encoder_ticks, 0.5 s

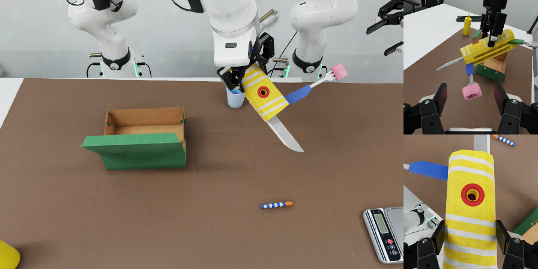R joints 26 32 17 -47 11 82 9, 502 84 359, -18 30 -94, 53 -77 -35, 68. L joints 12 -26 8 -122 -62 90 87, 462 363 445, 30 -86 -41, -90 -40 18, 65. Camera 1064 -33 896, -59 -1 -81, -1 100 0
2344,2409,2237,1516,2176,2984,2151,68,2181,1758,2142,654,1340,3074,3043,65

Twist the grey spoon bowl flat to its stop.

2347,2410,2232,1514,2155,2995,2130,28,2194,1710,2145,527,1262,3147,2779,66
